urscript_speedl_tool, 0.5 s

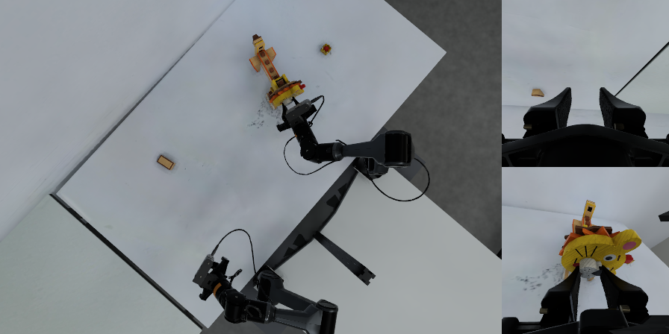R 132 1215 274, -27 49 83, 83 -31 46, 34. L -154 1170 -284, -49 82 29, -51 0 -86, 39. Camera 1340, 0 100 4, 100 0 0

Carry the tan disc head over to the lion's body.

speedl(in_tool([0.003, 0.001, -0.002, 0.01, 0.00, 0.00]), a=5) # right
rq_move(124) # right
speedl(in_tool([0.000, 0.000, 0.000, 0.00, 0.00, 0.00]), a=5) # left
rq_move(156) # left
